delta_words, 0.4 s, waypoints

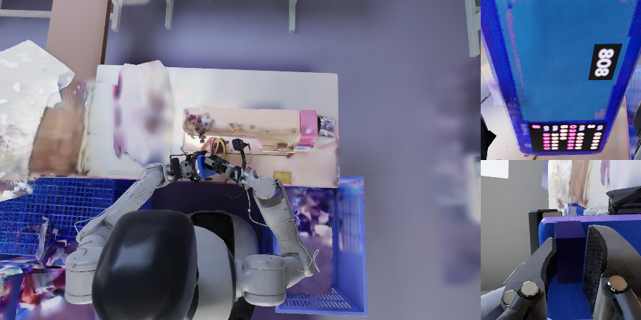R -123 1004 142, -88 20 43, 27 96 11, 19. L -128 1078 132, 95 -28 16, 19 10 -98, 100. Camera 1245, 0 99 14, 100 0 0

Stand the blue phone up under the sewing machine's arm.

R right 0 tipright 1 close 19 L right 0 close 45
